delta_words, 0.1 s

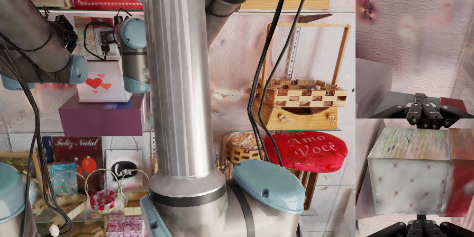R -215 71 947, -37 10 93, -11 -99 6, 0. L -355 75 933, 26 15 96, -12 -98 18, 1. Camera 421, 1 38 93, 100 -1 0

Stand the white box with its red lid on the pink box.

R down 2 away 6 tipaway 0 open 1 L right 2 down 1 away 9 tipnear 1 close 1
